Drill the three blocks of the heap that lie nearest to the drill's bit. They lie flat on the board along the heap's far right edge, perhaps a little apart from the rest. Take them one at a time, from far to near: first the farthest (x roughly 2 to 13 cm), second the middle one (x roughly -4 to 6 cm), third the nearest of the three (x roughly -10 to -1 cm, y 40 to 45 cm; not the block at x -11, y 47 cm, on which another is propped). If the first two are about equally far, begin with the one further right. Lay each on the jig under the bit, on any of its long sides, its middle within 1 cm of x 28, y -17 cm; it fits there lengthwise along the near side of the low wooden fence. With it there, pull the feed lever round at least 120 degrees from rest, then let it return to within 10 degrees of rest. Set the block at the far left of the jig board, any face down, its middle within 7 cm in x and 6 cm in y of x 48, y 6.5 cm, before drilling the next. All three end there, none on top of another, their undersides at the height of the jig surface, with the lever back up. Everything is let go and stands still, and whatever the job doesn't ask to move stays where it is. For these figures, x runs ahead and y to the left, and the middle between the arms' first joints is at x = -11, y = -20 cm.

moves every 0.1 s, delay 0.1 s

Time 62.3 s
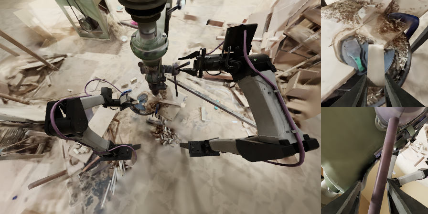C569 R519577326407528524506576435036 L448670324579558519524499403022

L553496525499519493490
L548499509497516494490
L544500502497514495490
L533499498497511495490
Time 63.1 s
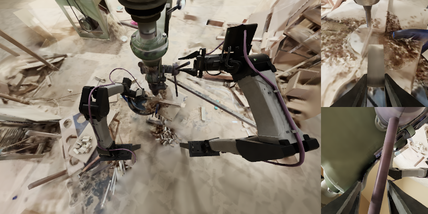C569 R519577326407528524506576435036 L472675335583556496496499400022

L502489499499501496490
L502489499499501496490
L502489499499501496490
L502490499499501496490
L502492499500501497490
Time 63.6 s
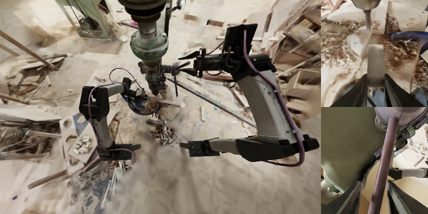C569 R519577326407528524506576435036 L472674335584554496496499400022

L501495500
L500497500
L500498501
hold
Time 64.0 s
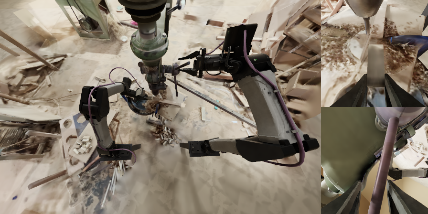C569 R519577326407528524506576435036 L473673334585552495495498400022

hold
L509504501500502500490
L517508500500504500490
L523512500500506500490
L526517496498507501490
